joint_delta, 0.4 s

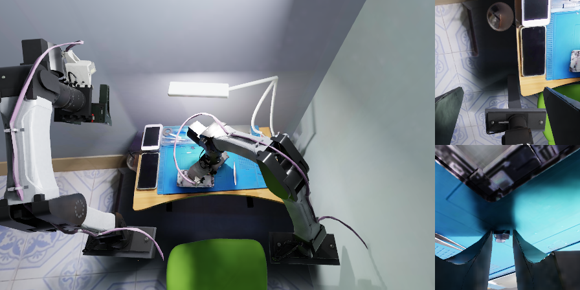R joints 50 126 95 -59 0 -93, 299 -14 16, 1 0 -100, 61 79 1, 21. L joints 11 85 110 -87 6 10, 274 351 307, 48 -1 -88, 0 -100 1, 87. Camera -106 -11 845, 50 1 -87, 4 -100 1

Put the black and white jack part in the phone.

R505499536451499501479
